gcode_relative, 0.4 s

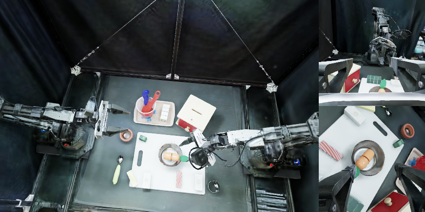R -56 -78 188, -12 68 -73, 72 56 40, 63. L 16 171 305, 4 -100 2, -100 -4 8, 63. Camera -274 25 1056, 44 3 -90, 10 -100 1

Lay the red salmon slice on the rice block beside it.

T1 G91 G1 X-41.1 Y8.0 Z-62.3 A-20.1 B-5.4 C23.2 S62.8
T2 G91 G1 X0.0 Y0.0 Z0.0 A0.2 B0.0 C0.0 S62.8
